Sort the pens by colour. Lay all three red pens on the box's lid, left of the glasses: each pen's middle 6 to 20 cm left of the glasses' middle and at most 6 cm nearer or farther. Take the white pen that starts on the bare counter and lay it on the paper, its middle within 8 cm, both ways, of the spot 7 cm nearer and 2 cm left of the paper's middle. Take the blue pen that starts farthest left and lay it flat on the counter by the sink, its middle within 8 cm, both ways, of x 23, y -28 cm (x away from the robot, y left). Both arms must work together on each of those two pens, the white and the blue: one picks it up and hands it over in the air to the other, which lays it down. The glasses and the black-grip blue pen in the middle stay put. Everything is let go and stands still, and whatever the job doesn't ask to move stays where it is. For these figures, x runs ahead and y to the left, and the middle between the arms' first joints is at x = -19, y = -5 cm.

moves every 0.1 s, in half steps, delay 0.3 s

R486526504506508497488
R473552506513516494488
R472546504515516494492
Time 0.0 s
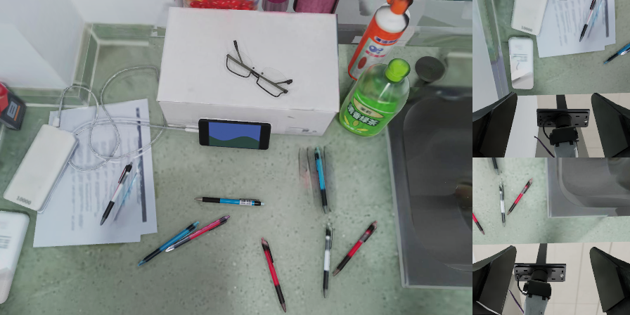C571 R584610259503588547600500493087 L407611273504588547600500493087

R476532513525522491487
R481532525533530488487
R475550524531532488492
R473554526533534488487
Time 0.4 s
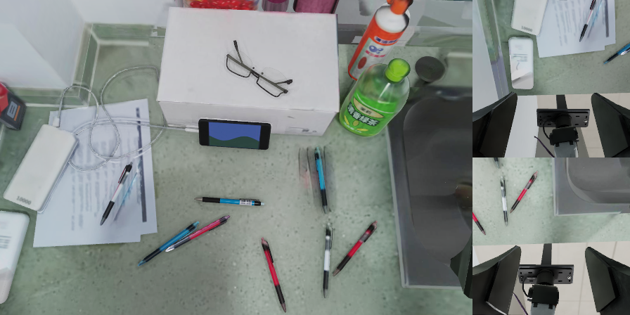C571 R579620257504589546600500490073 L407611273504588547600500493087

R478548531537538487488
R480544531539538487493
R480544531539540487487
R480544533541542486487
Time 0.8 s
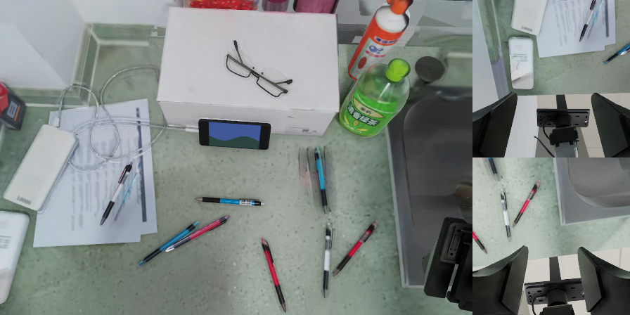C571 R572631257513584552598496481055 L407611273504588547600500493087

R482544531541542488492
R482544529541544488500
R482544529543544490500
R482544529541542490500
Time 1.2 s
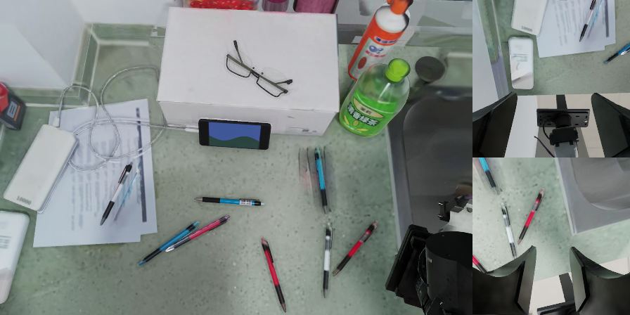C571 R565644259525577558595492470039 L407611273504588547600500493087

R483552526539542489500
R485554524539542489500
R487550522539540491500
R498528518533532494500
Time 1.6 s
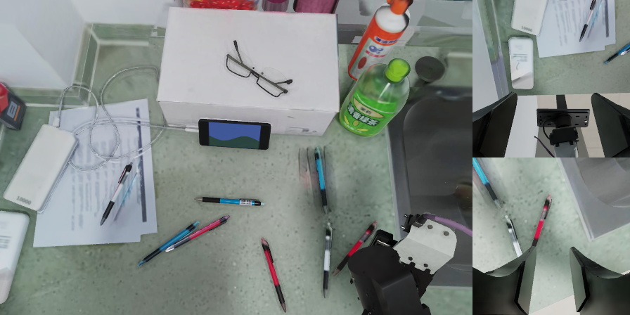C571 R560655260537568563589492456039 L407611273504588547600500493087

R504520516529528494500
R508516513527522494500
R507524505521518491500
R510524501517516490500
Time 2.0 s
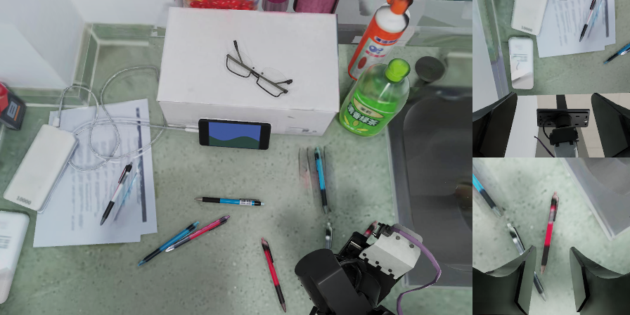C571 R556665262548560564582494443039 L407611273504588547600500493087

R508516503515514490500
R510512503515512490500
R510510501513510490500
R512510498511508490500
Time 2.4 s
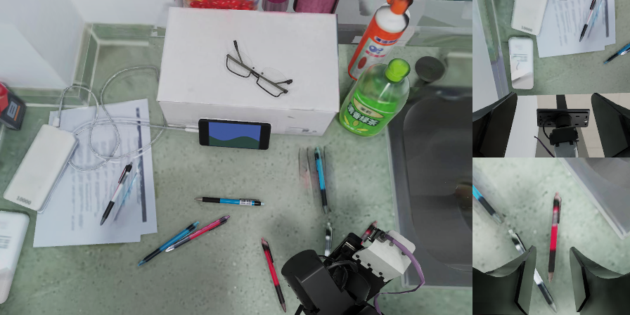C571 R555670263553555564578498437039 L407611273504588547600500493087

R512510496511508490500
R512508496509508489500
R512504496507506489500
R514498496507504489500
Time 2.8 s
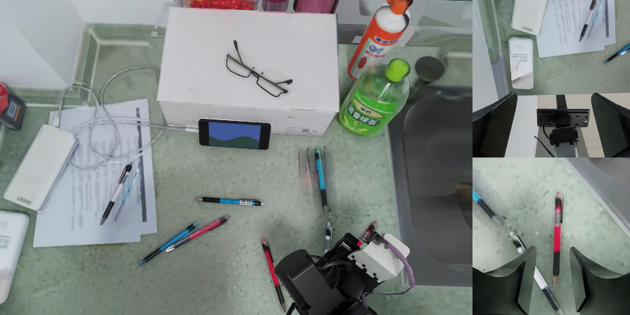C571 R554673264556553564576500434039 L407611273504588547600500493087

R514492496507504489500
R514492496505504489500
R513492494505504489500
R515494494504502487500
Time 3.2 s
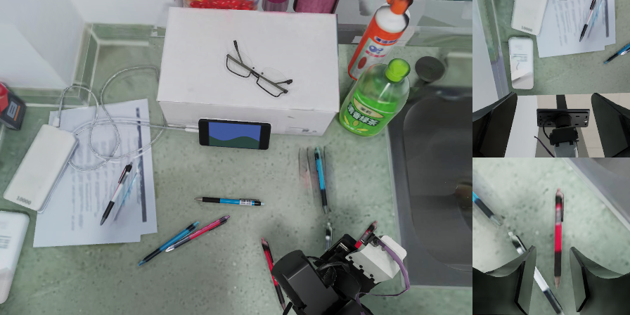C571 R554675264557552564574501433039 L407611273504588547600500493087

R513496494503502490500
R511498494501502492500
R508500497
R504500497
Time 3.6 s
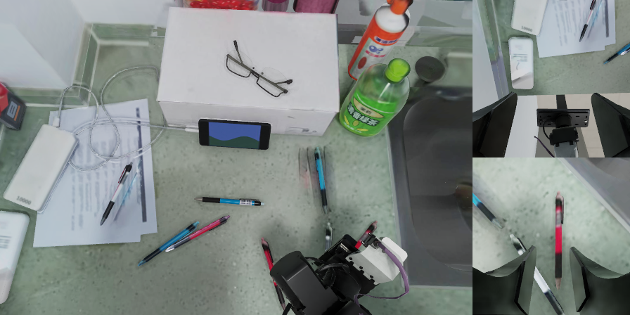C571 R554674264558550565574501433039 L407611273504588547600500493087

hold
R501502496
R501502496
R501502496
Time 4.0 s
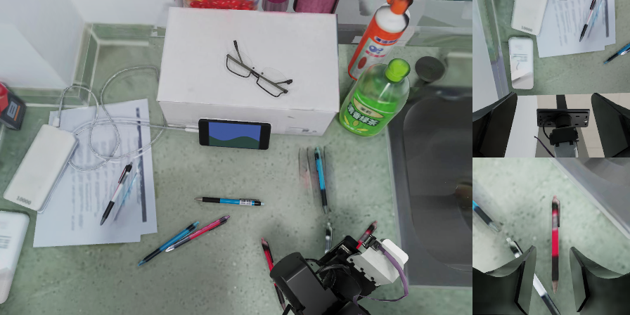C571 R555673264560547565573501432039 L407611273504588547600500493087

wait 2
R501520496 L520522497500510500490
R501536494496498499500 L541544492502518500490
R499534496 L539536493504518499493
R493526505 L544526496512520498489
R488518514507500507500 L547524504518524498489
R488520514507500507500 L560538498516528498493
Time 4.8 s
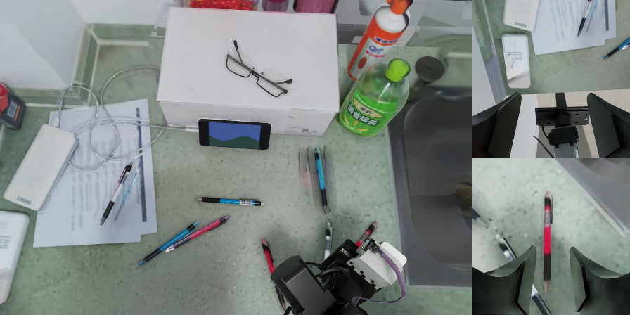C571 R557677262561548563573495432039 L410618271506591542599498489077

R489520512507500507500 L565544501514532496489
R487516512507500507500 L567542505516534496490
R488512514507500507500 L565542505518532496494
R488512514507500507500 L569542505517534494489
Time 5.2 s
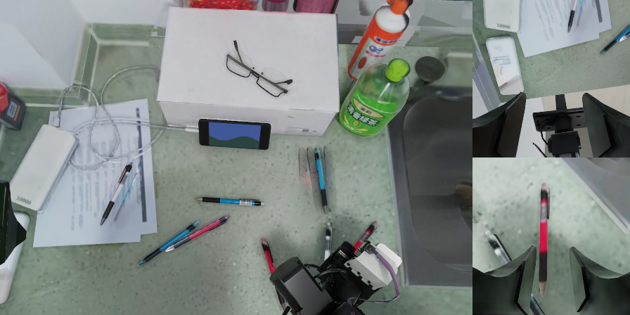C571 R558681261562548562573494432039 L417626269510590542598499478064

R489514512505498507500 L571540505517534492490
R489518510505498507500 L572538507517534492494
R491522507501498506461 L573542504515534492491
R491524505499498506461 L573542504515534490491
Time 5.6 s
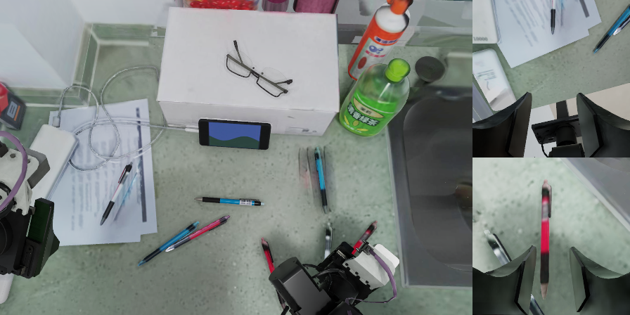C571 R557682262562547563573495432039 L426636267516590540593499464049

R492526499495498505481 L571540505517534490495
R494526497493498505492 L573542504517534490500
R493528495493498505492 L575542504517536488500
R493528495491498507492 L573540504515534488500
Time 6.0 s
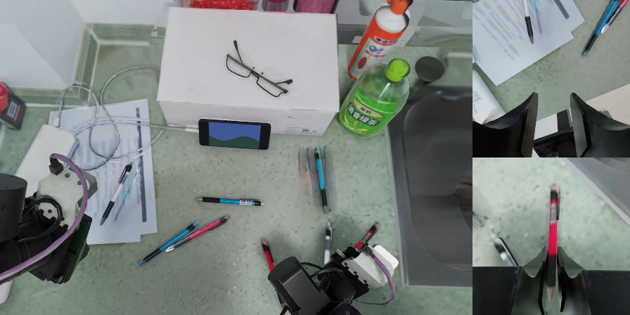C571 R557682263562544565573500431010 L436647265523590538586499450038

R493526495491498507492 L572544507515534488500
R493522493491496507492 L573550506513536488500
R493520493491496507492 L571558505511536490500
R493496495491496507492 L561566506509534491500
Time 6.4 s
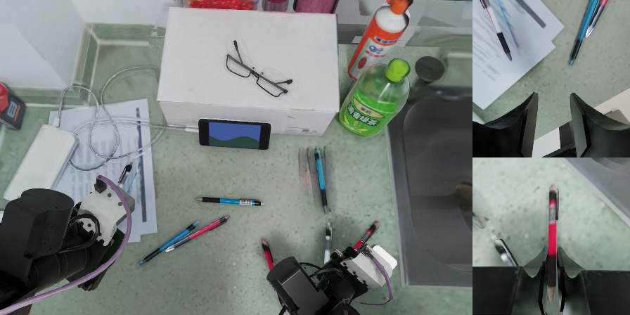C571 R557682264562543566573499431009 L445657263530588536578499437037

R491472495491496507492 L554568509511532488500
R489454495491496507492 L546566510511530488500
R475432511493488509492 L540538511511524488500
R459420528495480509492 L534510514511518488500
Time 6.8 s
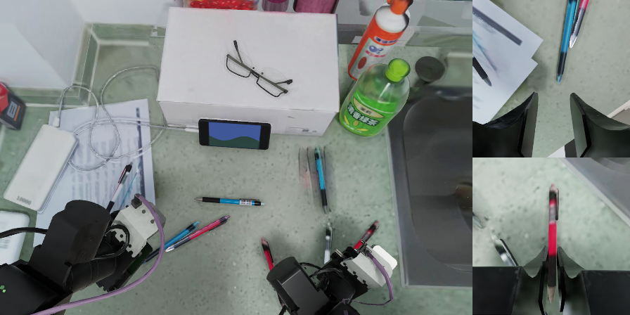C571 R557682263562543565573499431009 L452669262536588533568500427037

R450416535495472507492 L530490514511514488500
R459440526494476503492 L523492507507512491500
R450446531494474503492 L518494502503510494500
R439448538494472503492 L518496498501510494500
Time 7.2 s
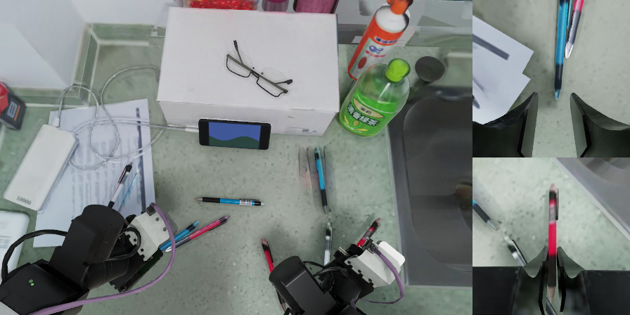C571 R555673264559545567575500434009 L454676263539586532562500422037

R424438553497468504492 L514498498501508494500
R437448545497474506492 L510498499499504496500
R435454545497472504492 L504500499
R428458550497470504492
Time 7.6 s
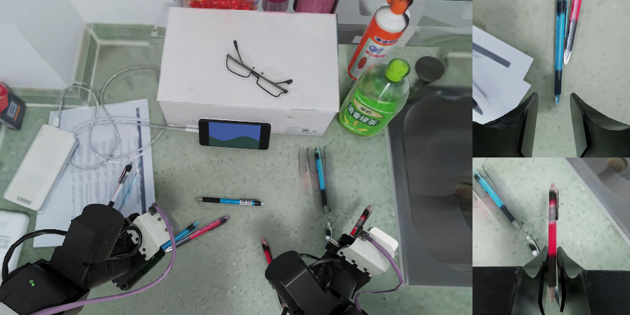C571 R550667267553546571581497441010 L456675263542585533560501420037

R413452560499468506492
R424458553501472508492
R423456555501472510492
R417452560503470510492
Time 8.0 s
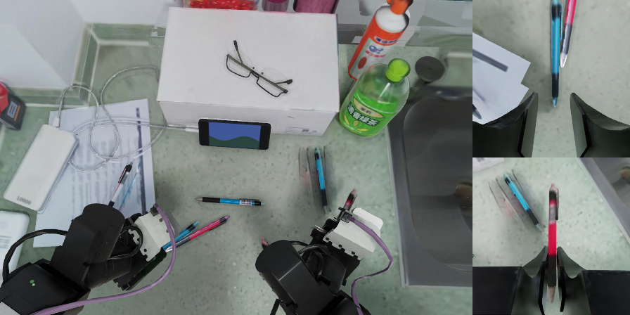C571 R542660274545547576587495452010 L457675263544584532559500419037

R404444569504466512492
R419452557506470511492
R419452557506470511492
R413450560506468511492
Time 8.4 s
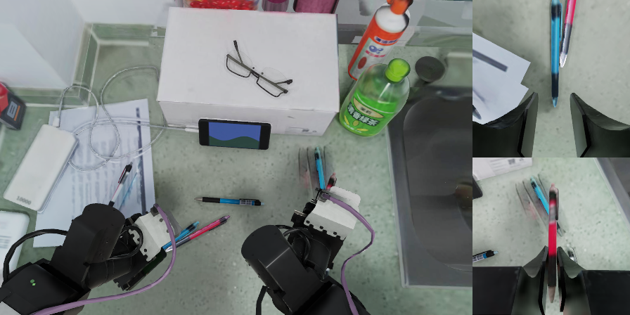C571 R534656280537549579592493461010 L457675263544584532559499419037

R400440570506464511492
R415446558506470513492
R415446560508468511492
R414448564506466511492
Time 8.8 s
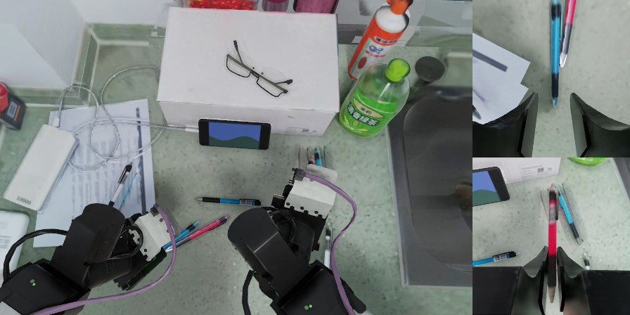C571 R526652286529550582595493471010 L457675263544584531559499419037

R403444574506464511492
R419450561508470513492
R426452564508468511492
R429454570505468509492
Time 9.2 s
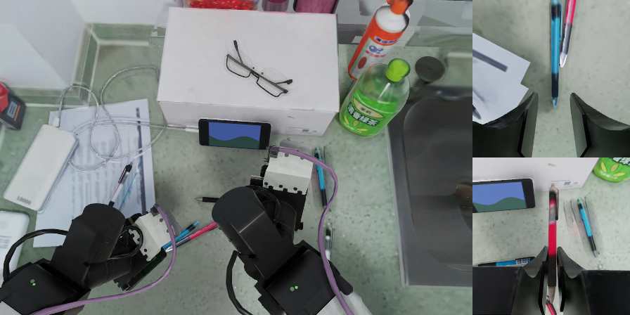C571 R518648292521551584598493480010 L457675263544584531559499419037

R417448588508464511492
R435454571508470511492
R445462572505470509492
R444466580505466509492
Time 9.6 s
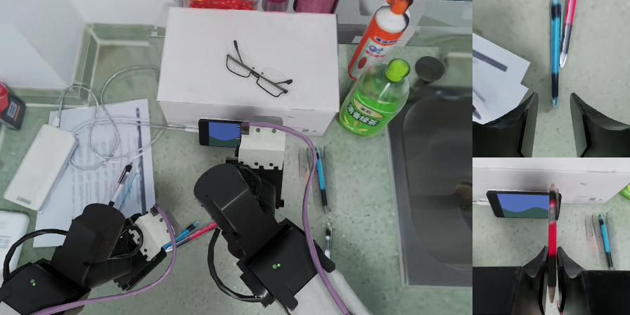C571 R508645299510552585600494492010 L457675263544584531559499419037

R436464597507464509492
R450470575505468507492
R454476575505466507492
R454480579505464507492
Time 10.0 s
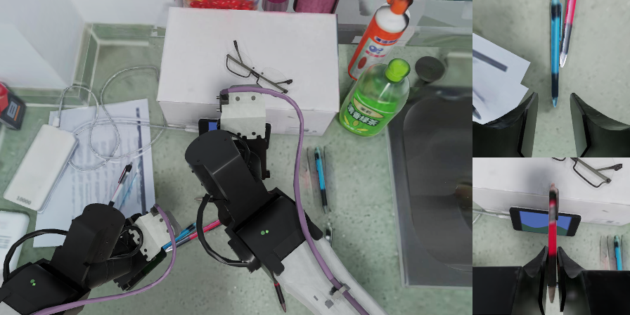C571 R500642311499552586600496504010 L457675263544584531559499419037

R450480597507462509492
R460482578507468507492
R463492574505474507492
R459494572507478507492
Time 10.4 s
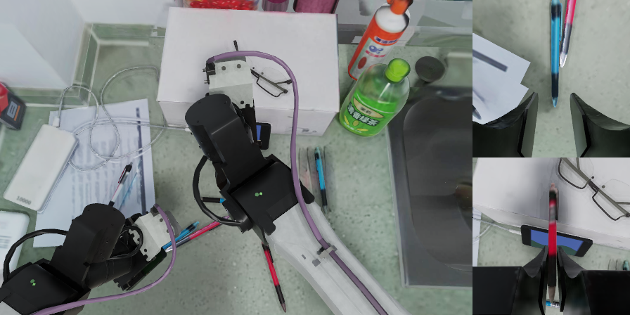C571 R495642322489552585599497514010 L457675263544584531559499419037

R458494580509480509492
R467500571507482507492
R477506556505486505492
R482504545507488505492
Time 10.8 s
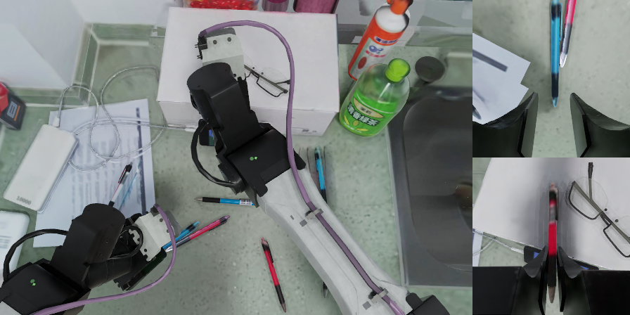C571 R492644331484553583598498520010 L457675263544584531559499419037

R483500537507488507492
R484504534507488507492
R486508534507488505492
R488510532505488505492
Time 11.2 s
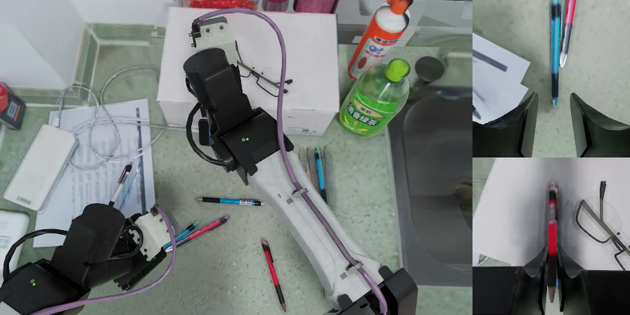C571 R489648339482552583597498523010 L457675263544584531559499419037

R488514532505488505492
R488518530503488504492
R490520528503488504492
R491520523503488504492
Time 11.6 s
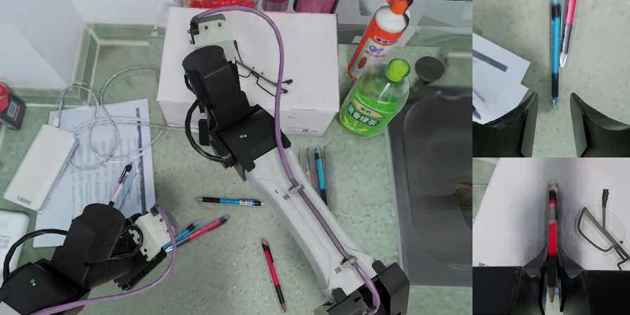C571 R488649342481551584597498523010 L457675263544584531559499419037

R492518517500488502492
R492518517500488502492
R492516517500490502492
R494516515500490502492
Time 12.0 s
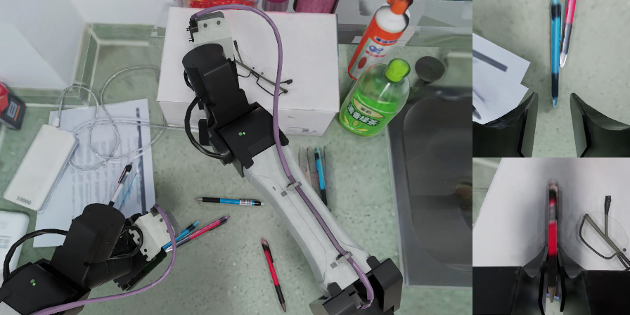C571 R487649343481550585597499523010 L457675263544584531559499419037

R496516513500490502492
R495514511498490502492
R495514509498492502492
R495512505
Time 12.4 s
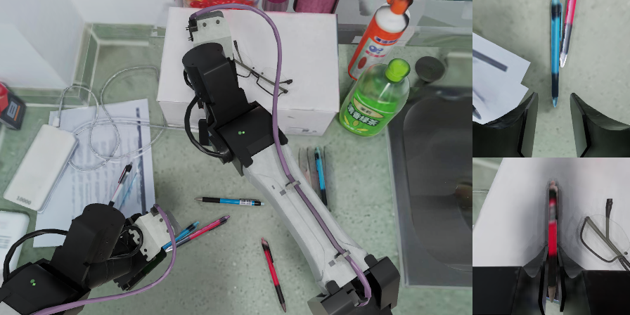C571 R487650344480549585597499524010 L457675263544584532559500419037

R496512499
R496512499
R496512499
R498510498
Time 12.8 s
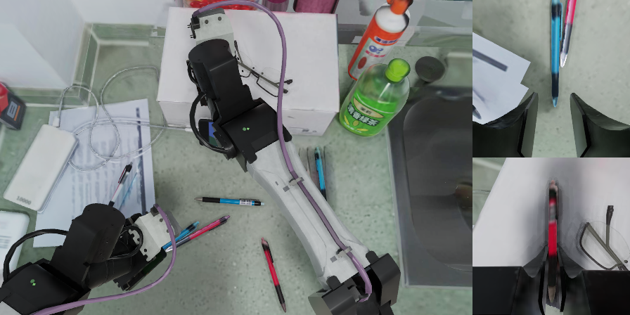C571 R487650346477549584596500527010 L457675263544584531559500419037

R497510496498500500515 L502518498
R497508496498500500515 L501536496
R497508496498500500512 L501546496
R499508496 L502550498
R501498492 L506540501
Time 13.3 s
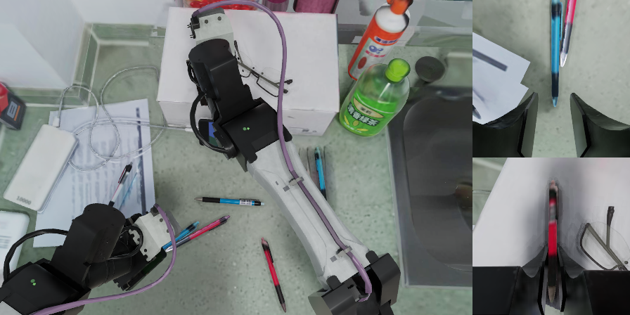C571 R486650346476549584596500527016 L457676263544584531559499419037

R502492488 L509532507507500495500
R507474477 L509528507507500495500
R511458464 L506528503505500495500
R521446445 L506526503505500495462
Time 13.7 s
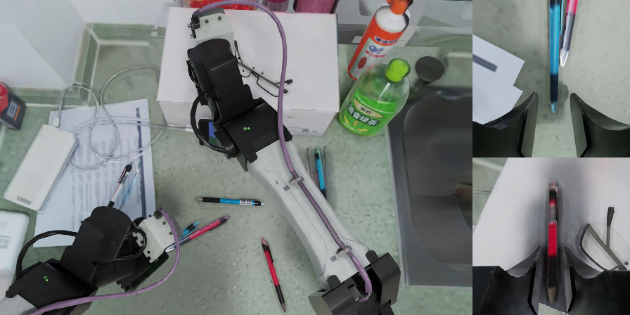C571 R486650346476548584596500528023 L456682262542586529559499419037

R527432428494502501500 L504528499504500497462
R527422416493502505500 L501530494502500500481
R523412414495502511500 L497530490500500502493
R517410417494504519500 L494528487498500502493
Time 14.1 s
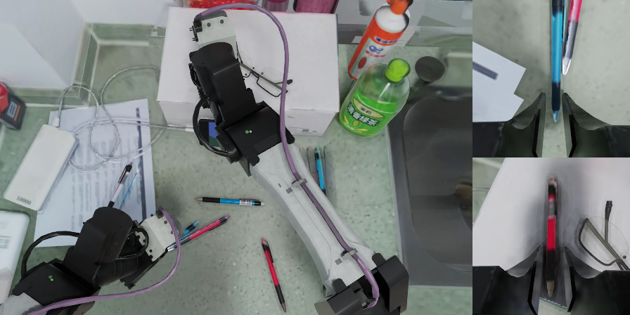C571 R488650343476550583596500528023 L457684264544584531559499419014

R513406420494506527500 L494524485496502503493
R512402426492506533508 L494494485
R511400428493508535508 L494464485496500503493
R508392451500508532505 L492460485
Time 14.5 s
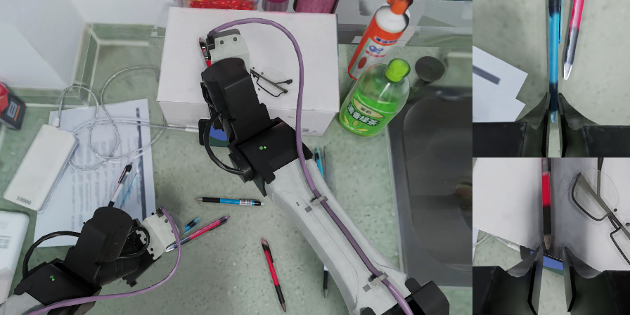C571 R493650331477558578596502527023 L458684265545583533559500419008

R510384452503508534507 L503438494494488489493
R513382448503508536507 L512430498489476479493
R522390437499510538512 L527428502484466470493
R528390438497510541508 L537426505479462464493
